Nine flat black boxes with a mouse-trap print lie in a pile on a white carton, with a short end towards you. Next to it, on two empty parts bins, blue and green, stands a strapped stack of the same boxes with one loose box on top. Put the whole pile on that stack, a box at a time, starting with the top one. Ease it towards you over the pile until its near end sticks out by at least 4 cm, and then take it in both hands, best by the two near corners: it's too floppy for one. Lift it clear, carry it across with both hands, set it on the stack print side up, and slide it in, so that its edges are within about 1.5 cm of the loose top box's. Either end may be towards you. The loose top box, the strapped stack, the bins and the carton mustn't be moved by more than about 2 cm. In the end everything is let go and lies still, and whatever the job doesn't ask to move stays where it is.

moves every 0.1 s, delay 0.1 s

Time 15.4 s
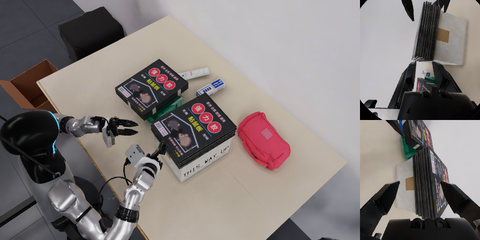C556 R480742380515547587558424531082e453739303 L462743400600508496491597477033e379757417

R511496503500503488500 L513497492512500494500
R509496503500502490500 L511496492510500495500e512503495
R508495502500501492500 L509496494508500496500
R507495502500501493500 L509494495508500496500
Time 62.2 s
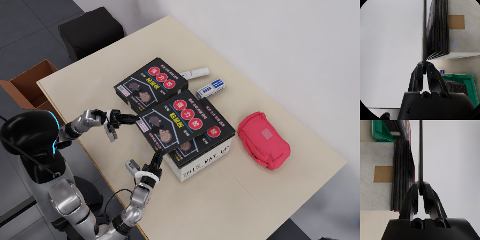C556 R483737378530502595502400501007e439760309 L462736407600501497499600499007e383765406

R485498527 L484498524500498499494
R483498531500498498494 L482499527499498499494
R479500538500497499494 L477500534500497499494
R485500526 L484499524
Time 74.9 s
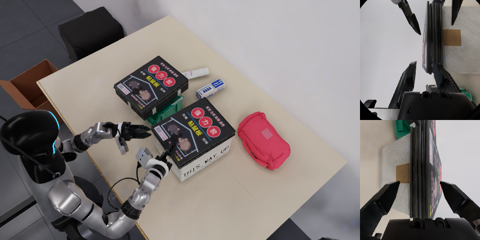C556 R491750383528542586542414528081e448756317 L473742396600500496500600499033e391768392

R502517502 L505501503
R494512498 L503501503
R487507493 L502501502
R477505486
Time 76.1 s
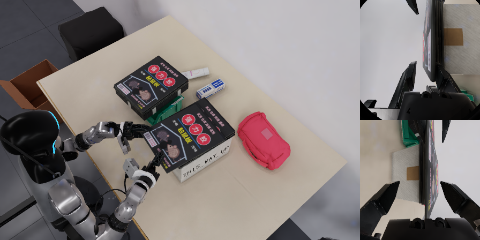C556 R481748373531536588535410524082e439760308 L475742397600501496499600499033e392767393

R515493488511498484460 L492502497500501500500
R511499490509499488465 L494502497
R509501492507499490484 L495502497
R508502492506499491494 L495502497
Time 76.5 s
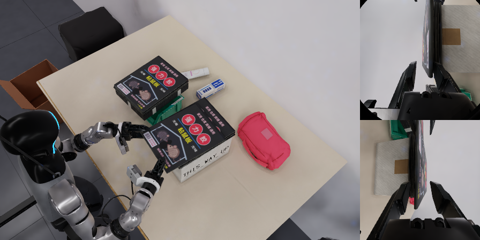C556 R486744370534519592518403513037e437760307 L473743397600500496499600499033e391768393

R508503493506499492500 L494502497501501500500
R507504493505499493500 L495502496
R505504495503500495500 L496502497
R505503495503500495500 L496501497
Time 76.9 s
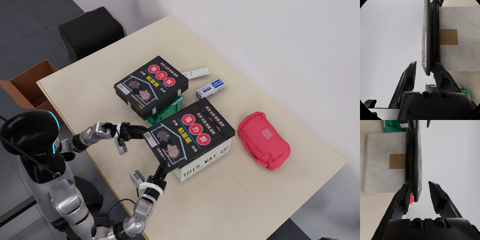C556 R488744368534509594508401506033e437760307 L472743396600501495499600500033e389768393

R505502495504500494500 L496501497500501500500
R506503495504499494500 L496502497
R503503498503499497467 L497502498500501500467
R501502500501500499467 L498501498500501500467
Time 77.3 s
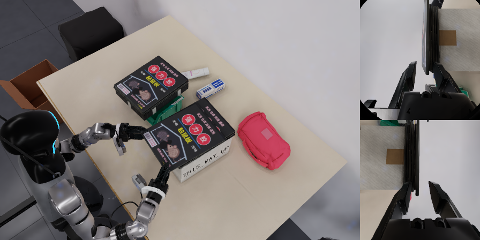C556 R490744366534502594501400502026e437760307 L471744396600500495500600500026e388768393

R500501500500500500481 L498501498500501500481
R500500500500500500494 L498501498500501500494
R500500500500500500494 L498500498500501500494
R500500500500500500494 L499500498500501500494
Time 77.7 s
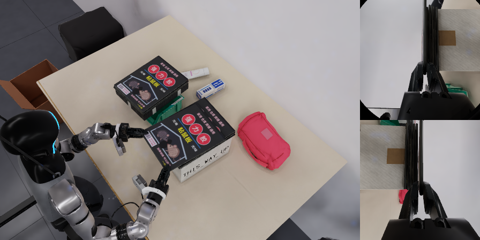C556 R490745366534502594501400501007e437760307 L471744396600500494500600499007e388768393

L499500498
L499500497
L499500498
L499500498
L499500498
L499500498
L499500497
L499500498
L499500498
L499500498
L499500498
L499500498
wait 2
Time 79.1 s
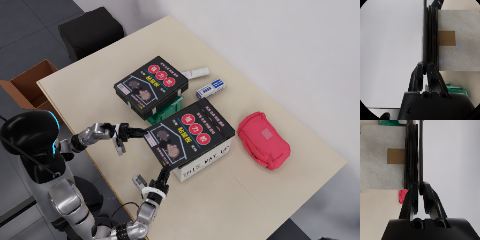C556 R490745366533502594501400501007e437760307 L471744396600500494500600499007e388768393

R499491502 L498490501
R498481505 L497481503
R492479516500499500494 L490480513500499500494
R486484525500498500494 L483485523
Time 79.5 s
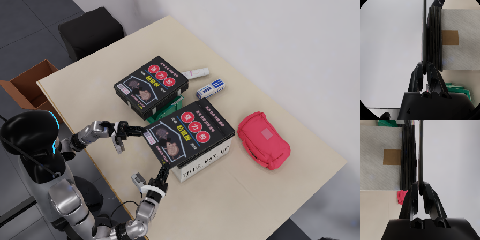C556 R489741367533501594500400501007e438760308 L470740397600500494499600499007e389768394

R481493533500497501494 L478492530500498500494
R479497536 L477496533500497500494
R479500538500497501494 L476499535499497500494
R478500539 L476500536499497500494
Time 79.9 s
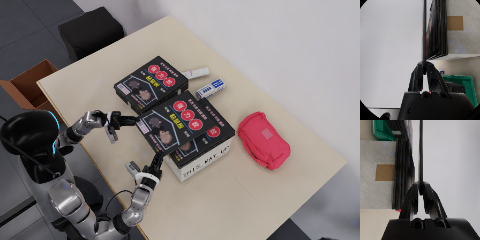C556 R483738378530502595501400501007e438762313 L463737406600500497500600500007e384767400

R477500540500497499494 L475500536499497500494
R477500540500497499494 L475500537499497500494
R484500527 L484500525
R484500527500497499494 L484500525499498499494
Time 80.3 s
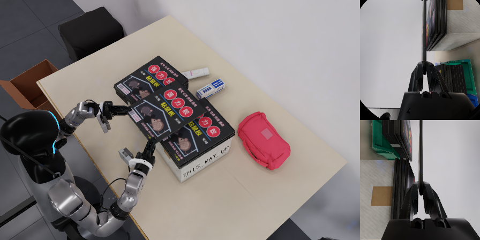C556 R476738390528501596501400501007e437765321 L454737418600501500499600500007e376765405

R481500531 L481500529499497499494
R476500539500496500494 L476500537499496500494
R482499527 L483499526
R482500528499497499494 L483501526
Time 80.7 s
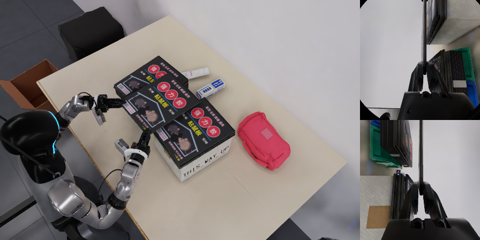C556 R471739399526501597502400501007e435767328 L448738427600501502499600499007e370763408

R479502532500497499494 L480503531499497499494
R475503539500496499494 L475503539500496499494
R481502528500497499494 L482502527500497499494
R481504528500496499494 L482504527500497499494
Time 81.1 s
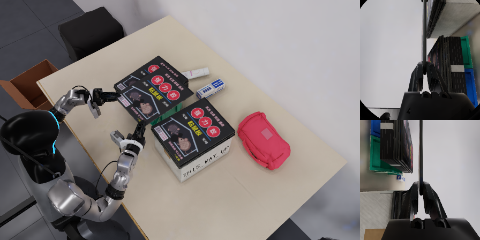C556 R466740409524502597502400502007e434767334 L442739435600501504499600499007e366760411

R478507532500496499494 L479507531500496500494
R475509539501496499494 L474509538500496500494
R480506527501497499494 L481506527500496499494
R480507526501496498494 L481508526500497499494
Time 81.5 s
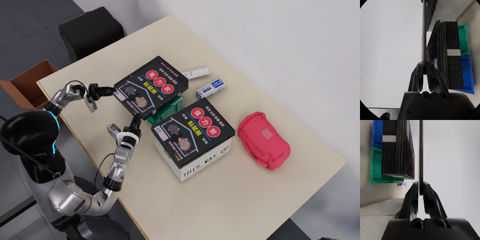C556 R461743418521503598502400502007e432767339 L436742444600502506498600498007e363757413

R478509529501496498494 L479510529500496499494
R481514526501497499494 L482515526501496499494
R486515517501497499494 L488516517501497499494
R490508508501498498540 L494509510501498499540
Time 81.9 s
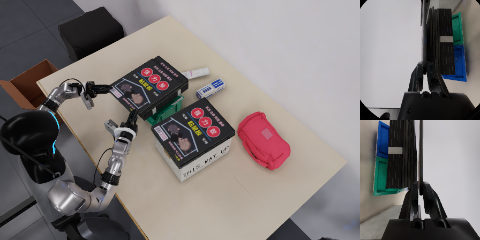C556 R456748425519503598502400502007e430766343 L432747450600502508499600498007e361755415

R491502505501498499540 L495503507501498500540
R492498504500498499530 L496499509500496500538
R492498504500498500509 L496497509500496499518
R492498504 L496497509500496499506
